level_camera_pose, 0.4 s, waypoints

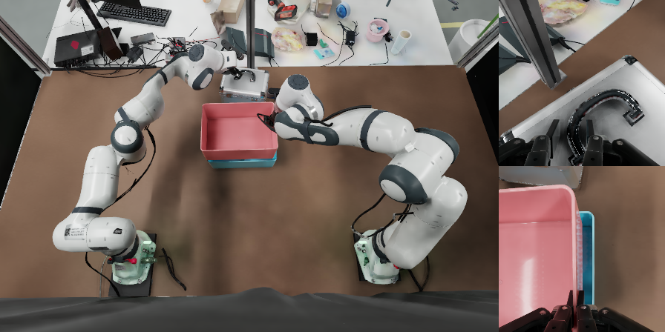R 102 1110 629, -15 99 7, 99 14 4, 5. L -63 1134 952, 42 81 41, 70 0 -72, 33. Camera 1315, -1 93 37, 100 1 0
R526777407485599507599514504005 L484783488542581541570500428033

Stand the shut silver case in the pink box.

R529777407488599511599512501000
